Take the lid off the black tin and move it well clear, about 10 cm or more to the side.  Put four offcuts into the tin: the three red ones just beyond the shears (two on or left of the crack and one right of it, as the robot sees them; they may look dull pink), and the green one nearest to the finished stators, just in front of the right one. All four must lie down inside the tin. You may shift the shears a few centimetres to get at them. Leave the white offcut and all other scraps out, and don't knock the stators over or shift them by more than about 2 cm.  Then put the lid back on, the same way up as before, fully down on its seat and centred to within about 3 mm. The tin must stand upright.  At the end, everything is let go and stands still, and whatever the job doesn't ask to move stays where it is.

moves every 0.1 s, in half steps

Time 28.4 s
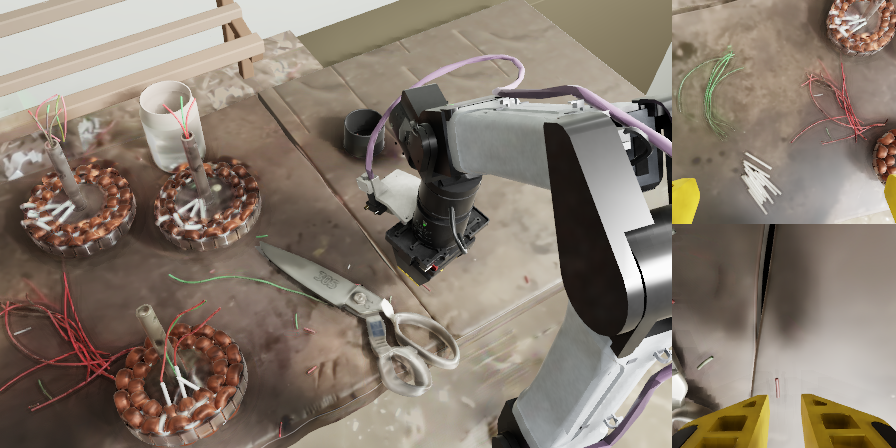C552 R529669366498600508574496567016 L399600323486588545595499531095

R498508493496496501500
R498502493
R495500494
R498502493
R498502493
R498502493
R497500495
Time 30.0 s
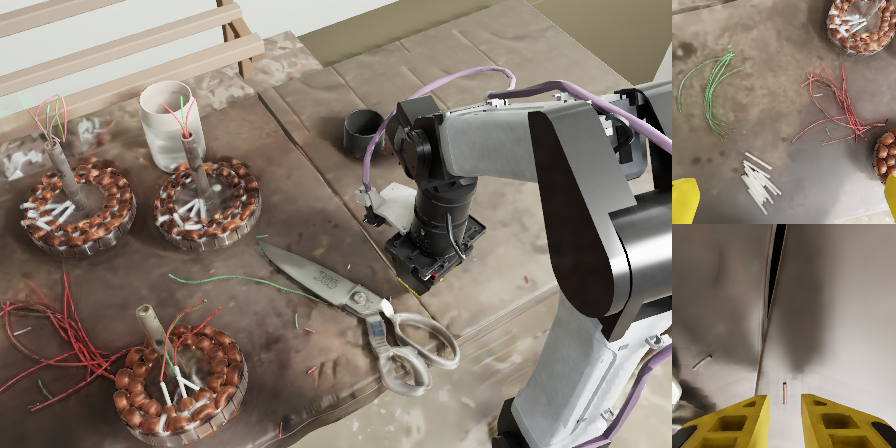C552 R529672364500600503573498568016 L399600323486588545595499531094

R506518493491500495500
R507518492491500495500
R507520492491500495500
R506514493493500496500
R505508497
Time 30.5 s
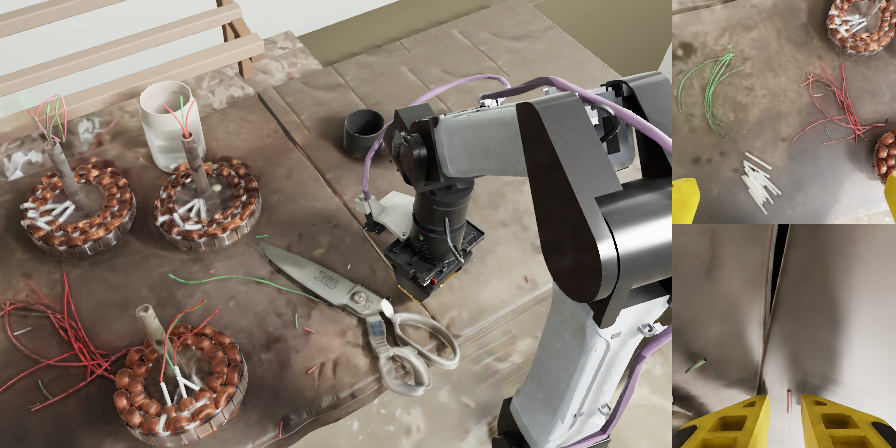C552 R530674363501600499573500569016 L399600323486588545595499531094

R505506497
R505506497
R505506497
R505506497
R505506497
R505506497
R505506497497500497483
R505506497497500497483
R503506497
R503506497
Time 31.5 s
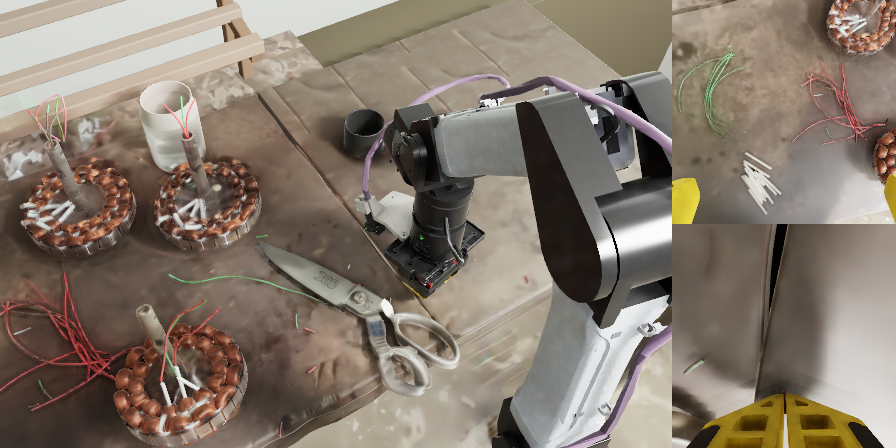C552 R530674363501600500573499569001 L399600323486588545595499531094

R503506497
R503506497
R501488502504500501499
R500470508512500503499
R496440522525500507499
R492410533538502513499
R486410554536502512499
R482428570531502509499
R479448579521502506499
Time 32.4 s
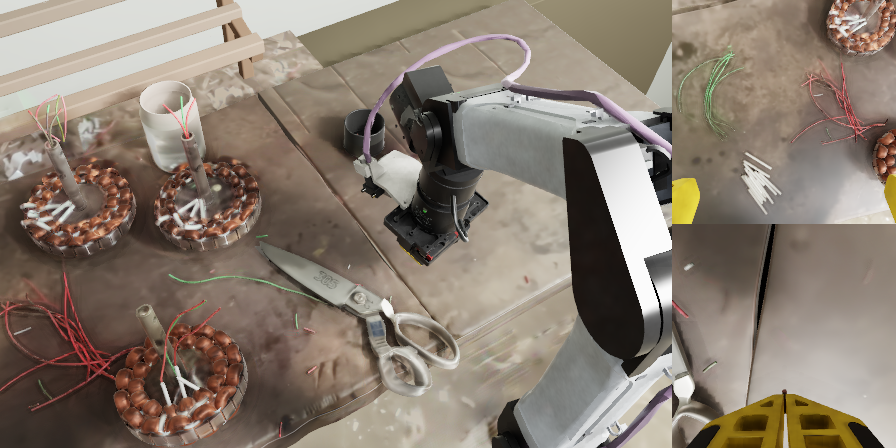C552 R527662370496598517573491568001 L399600323486588545595499531094

R478458590517502505499
R479464596515502504499
R479466600515502504499
R479466600515502504499
R482466599515502504499
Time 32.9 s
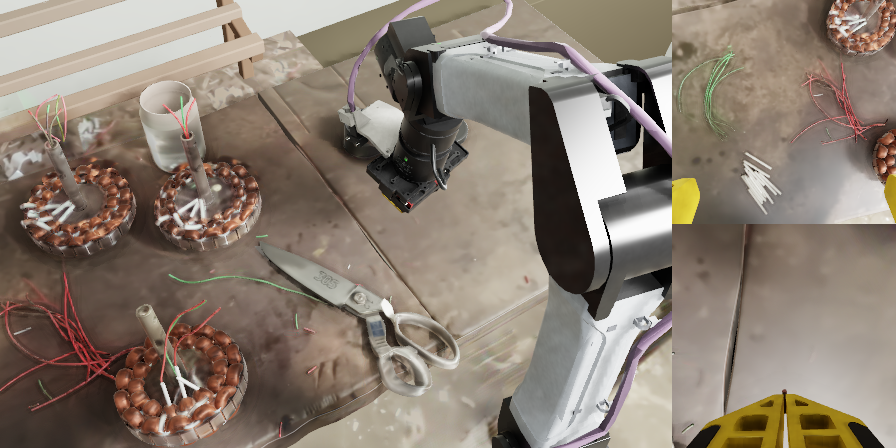C552 R522658387494597524573488567001 L399600323486588545595499531094

R480466598515502504499
R482466599513504504499
R482466597513504504499
R482468597513504504499
R483468595511504505499
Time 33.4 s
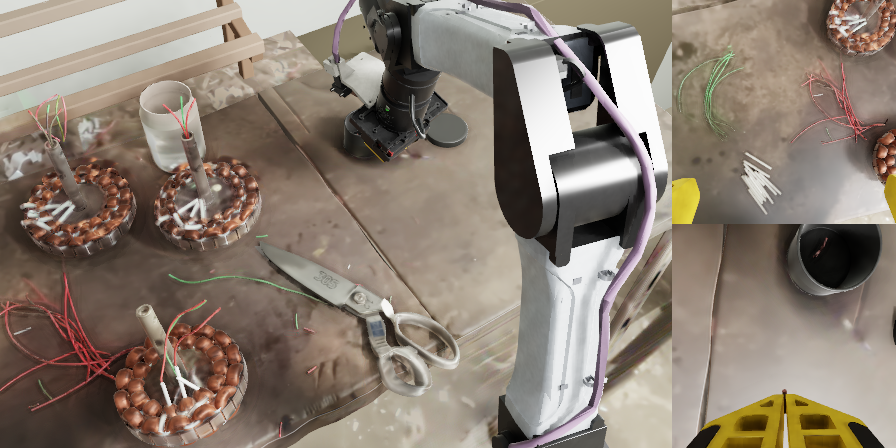C552 R518654405492595529574486566001 L399600323486588545595499531094

R485468596511504505499
R485468594511504505499
R484470591511502505499
R482474591509502505499
R483476589509502505499
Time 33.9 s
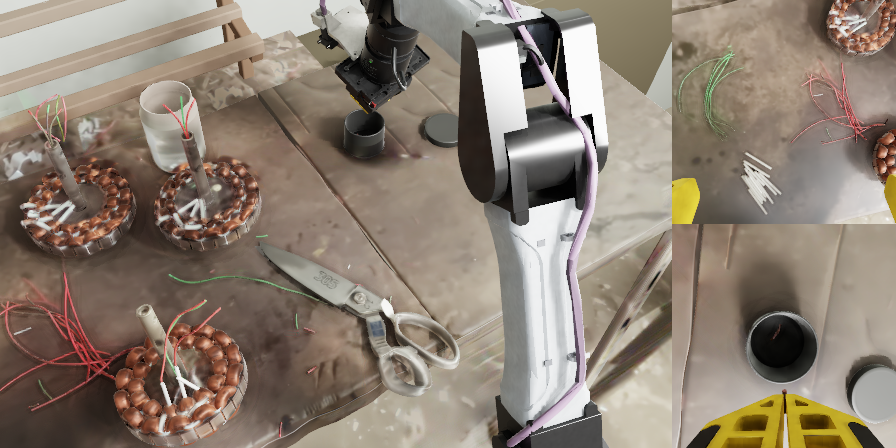C552 R513650424490593535574483565001 L399600323486588545595499531094

R487506565499502502499
R495534540492502500499
R501536517490502499499
R506538502490504499499
R505528497492504498499
